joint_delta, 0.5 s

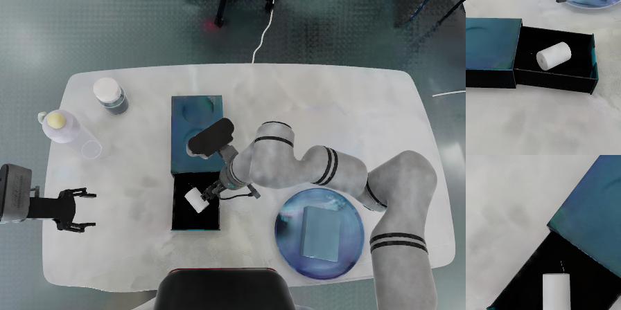R joints 68 94 -120 -96 -106 -92 218, 283 -9 149, 2 24 -97, 64 -75 -17, 56. L joints -4 -53 110 81 56 75 -81, 232 295 133, 5 -62 -79, -100 -9 0, 64. Camera 150 0 853, 29 -7 -95, -1 -100 7

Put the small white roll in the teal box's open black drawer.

R491460525488530482483501 L500500500500500500500501
